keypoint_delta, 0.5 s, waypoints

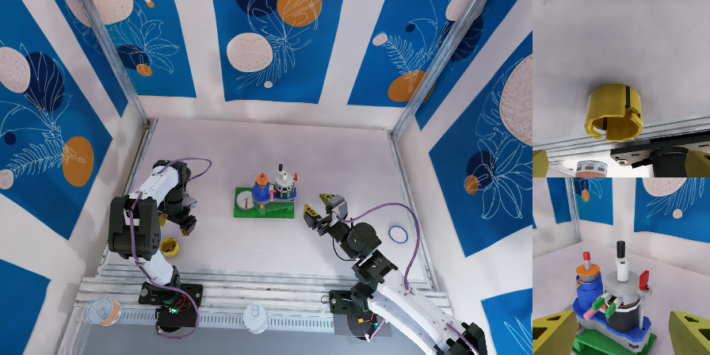R 169 748 396, -56 2 83, 83 1 56, 55. L -295 902 376, -16 92 -37, 92 1 -39, 82. Camera 991, 2 84 55, 100 -3 0

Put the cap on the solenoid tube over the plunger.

R501499500495502497502502503 L489518490499486477489487476
